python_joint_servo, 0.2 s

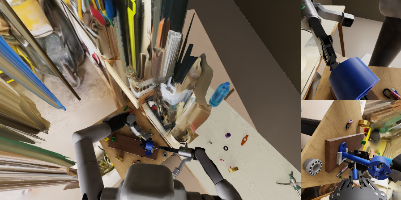R joints -11 47 -20 -111 -73 -48 5, 301 -45 51, 22 87 -43, -3 45 89, 13. L joints -75 26 118 -68 -45 -28 -66, 304 15 4, -54 -56 -63, -72 70 0, 25. Camera 37 12 1202, 47 2 -88, 5 -100 1
right.servo_j([-0.185, 0.813, -0.350, -1.934, -1.274, -0.836, 0.082])
right.gripper.move(0.013)
left.servo_j([-1.306, 0.461, 2.054, -1.180, -0.789, -0.492, -1.149])
left.gripper.move(0.025)

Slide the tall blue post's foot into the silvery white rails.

right.gripper.move(0.000)
left.servo_j([-1.309, 0.470, 2.061, -1.195, -0.783, -0.479, -1.133])
left.gripper.move(0.033)
